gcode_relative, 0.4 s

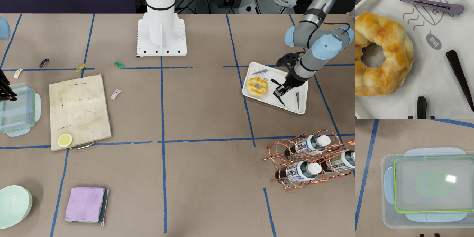R 433 -580 141, 0 0 -100, -98 -22 0, 16. L 401 553 31, 0 0 -100, -41 91 0, 24. Camera 853 1 810, -41 6 -91, 6 100 4

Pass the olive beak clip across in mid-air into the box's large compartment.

T1 G91 G1 X0.1 Y-0.4 Z-0.1 A0.0 B0.0 C0.0 S15.6
T2 G91 G1 X-0.1 Y-0.2 Z-3.1 A0.0 B0.0 C0.0 S23.9
